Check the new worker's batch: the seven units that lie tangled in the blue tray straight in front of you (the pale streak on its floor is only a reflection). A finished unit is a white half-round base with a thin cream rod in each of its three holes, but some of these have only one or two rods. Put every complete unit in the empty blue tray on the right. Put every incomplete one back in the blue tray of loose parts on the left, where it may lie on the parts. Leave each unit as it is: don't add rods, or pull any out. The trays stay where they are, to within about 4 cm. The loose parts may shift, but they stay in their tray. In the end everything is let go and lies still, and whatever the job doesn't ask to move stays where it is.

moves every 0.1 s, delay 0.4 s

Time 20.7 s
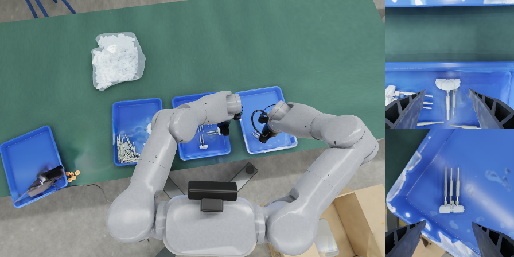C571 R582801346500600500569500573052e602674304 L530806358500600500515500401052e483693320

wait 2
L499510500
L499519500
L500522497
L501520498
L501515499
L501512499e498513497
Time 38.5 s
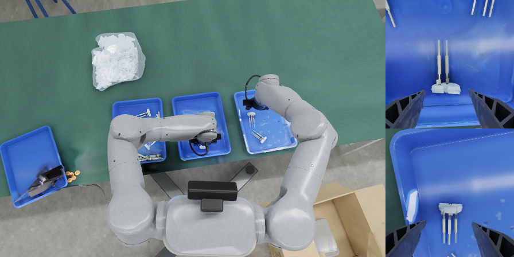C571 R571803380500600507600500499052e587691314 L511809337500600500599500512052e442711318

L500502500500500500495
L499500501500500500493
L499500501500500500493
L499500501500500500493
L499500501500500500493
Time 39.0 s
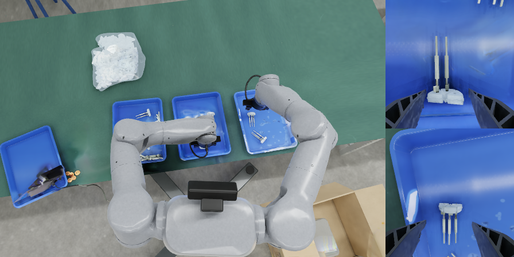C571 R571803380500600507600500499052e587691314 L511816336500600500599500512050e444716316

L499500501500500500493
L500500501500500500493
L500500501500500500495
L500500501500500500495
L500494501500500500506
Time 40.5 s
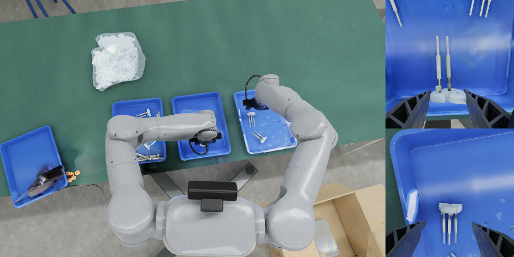C571 R571803380500600507600500499052e587691314 L511804336500600499599500512039e440710317

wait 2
L487500501
L474500504
L466500507501501500500
L465499507
L464499507500502500500
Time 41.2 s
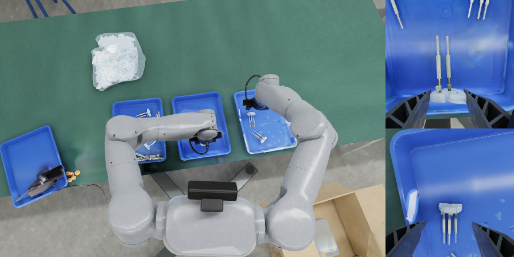C571 R571803380500600507600500499052e587691314 L510803336500600499599500512039e438710317

L464499508
L465499508501502500500
Re495497503 L465498507
Re495496503 L465498506500502500500e476499484
L465499507e477500483
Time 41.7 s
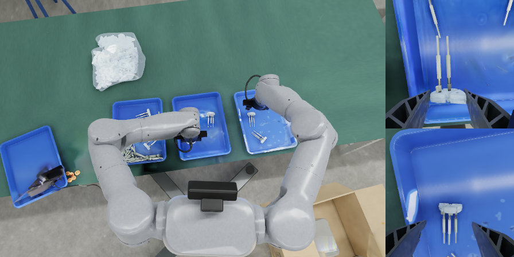C571 R571803380500600507600500499052e587690314 L493803338500600499600500509039e426707312

L465500506500501500500
L465499506
L465499507500501500500
L465499507500502500500
R488500500 L464499507
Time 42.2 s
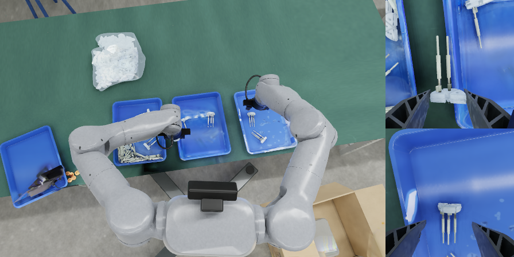C571 R571803380500600507600500499052e586690315 L477803341500600500600500505039e415705306

R476500500 L464499507500501500500
R467500500 L464499508500502500500e486499484
R465499501501500500500 L464499508e487500484
R465499501 L465500506501501500500
R465499500 L465500506
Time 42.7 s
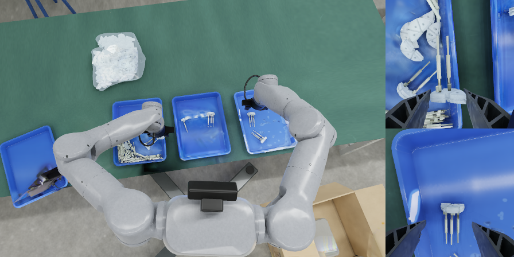C571 R569803380500600507600500498052e585689315 L458803344500600499600500501039e406702298

R465500500502499500500 L467507506500501500500
R464502499 L469514506500502500500
R464503498 L480523502
R465503499 L489529500
R466504499501500500500e489513502 L498526498
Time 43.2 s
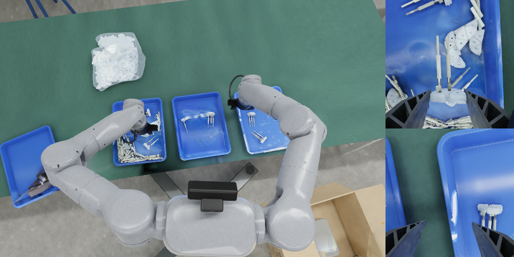C571 R552802380501600509600500498052e578690318 L440803347500600500600500497039e401701291

R466505499e490516501 L500519498
R469507497500500502500 L502510499499501500514
R473507498501500501500 L502504499499501500513
R479506499 L502501501500500500508
R480505498 Le502494505
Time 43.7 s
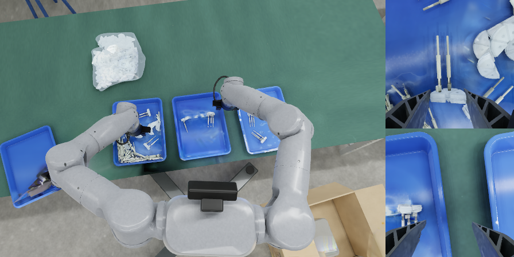C571 R536803380501599511600499498052e570692320 L432813348500600500600500496039e402704292

R485505499501500500500e496513498 L502490500e498488503
R488504499e499513498 L501479502
R492505497 L499481502
R497503499 L499485501
R497502499 L500486501
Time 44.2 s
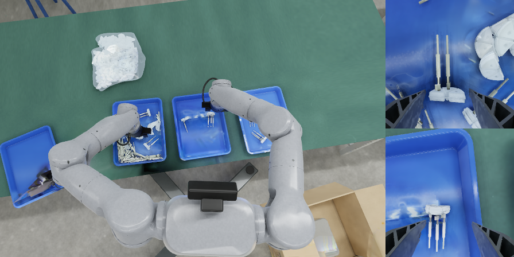C571 R524805380501599513600499499052e564697320 L433815347500600499600500495052e402704293

R497502499 L500487502
R497502499 L499489501
R498502499 L500491501
R499502499e504506498 L500493501
R499501499e504507498 L500494501e500490502
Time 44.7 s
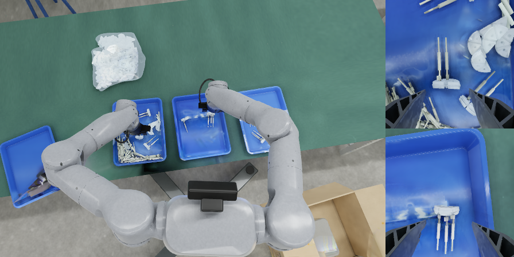C571 R521806379501599513600500498052e564700319 L433807348500600499600500495052e400700292

R499502498 L499494501e500489503
R500502499 L500493501
L501494501
L499497500
hold
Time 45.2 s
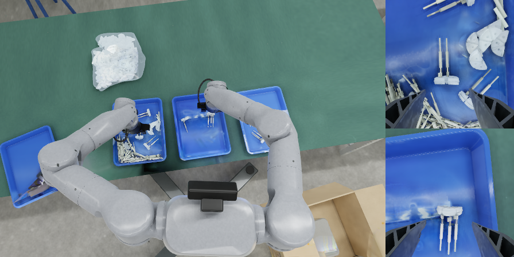C571 R520806379500599514600500498052e564702319 L432803348500600500600500495052e400697291

hold
hold
hold
hold
hold
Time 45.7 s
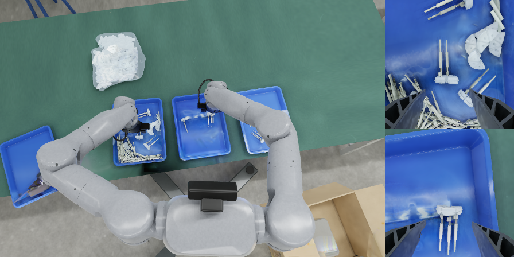C571 R520807379500599513600500498052e563702319 L433801348500600500600500495052e399696291

hold
R500510502
R500519504
R499522502
R498520501
R498516500
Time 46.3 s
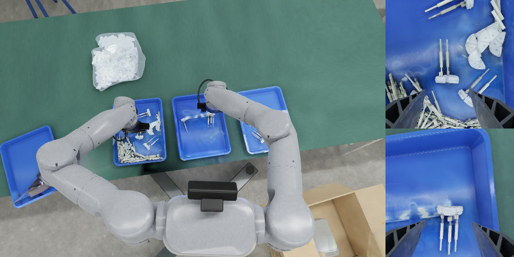C571 R520807379500599513600500498052e563703319 L432801348500600500600500495052e399695291

R498513499
R499507499501500500495
R499502499501500500495
R500500500500500500493
R501499501500500500493
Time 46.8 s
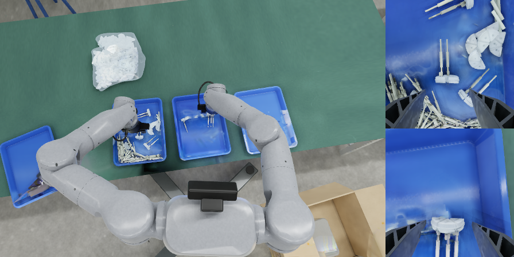C571 R520816381500599513600500498052e557709317 L432801348500600500600500495052e399695291

R499499501500500500493
R499500500500499500493
R499500500500500500493
R500500500500500500493
R500500500500500500495
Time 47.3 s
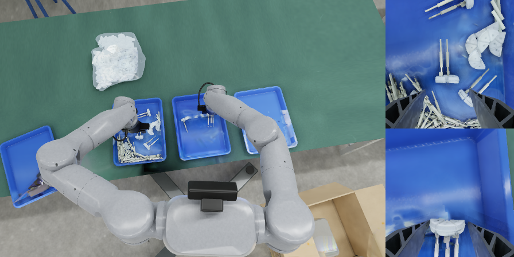C571 R520817381500599514600500498042e557710317 L432801348500600500600500495052e399695291

R500500501500500500495
R500493501500500500506
R500487500
R500479502
R501475502
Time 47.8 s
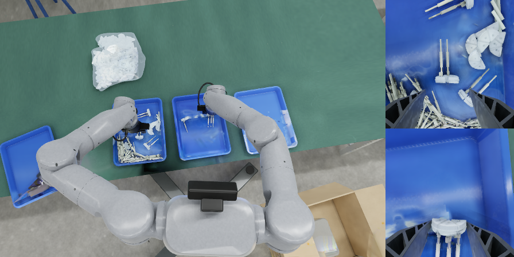C571 R520817381500599514600500498038e557710317 L432801348500600500600500495052e399695291

R500474503
R501474503
R500484503
R500493503
hold
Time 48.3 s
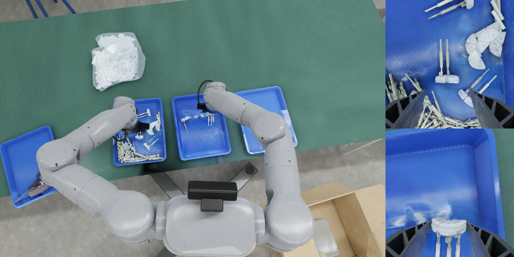C571 R520809380501599513600500498038e561705319 L432801348500600500600500495052e399695291

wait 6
R513500501
R525500501
R535500501500502499500
R536500501500503499500
R537500502
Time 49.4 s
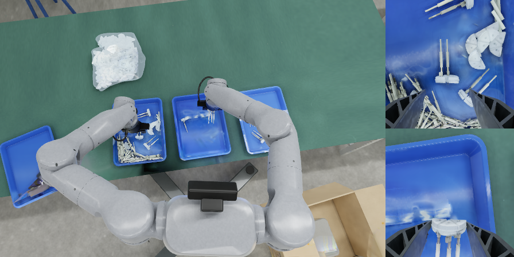C571 R520804381500599514600500498038e564701319 L432801348500600500600500495052e399695291

R537500502500503500500
R537500501500503500500 Le502493504
R536500501500502500500 Le502492504
R537500500499503499500
R537500500500503499500
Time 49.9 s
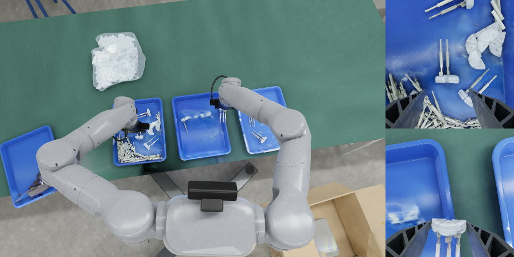C571 R536804382500599514600500495038e574699318 L432801348500600500600500495052e399695291

R536500501500502500500
R537500501499503500500
R537500502500503499500 L513500505500504500495
R537500501500503499500 L525499510500507500495
R537500500 L531499513500512500493e518497523
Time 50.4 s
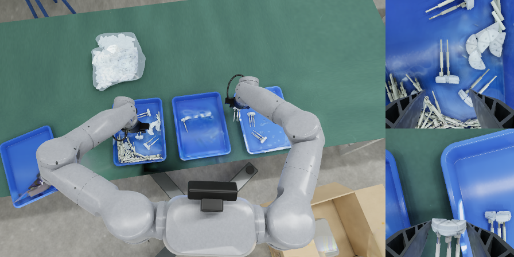C571 R553803383501599514600501491038e583697315 L432801348500600500600500495052e400694293

R538500501500503499500 L531499515501515500493e520496524
R537500501500503499500 L531499514501516500493
R536501500500503500500 L531499514500515500493
R533510500500503500500 L531500514500515500493
R530520498499503499500 L532500514500516500493
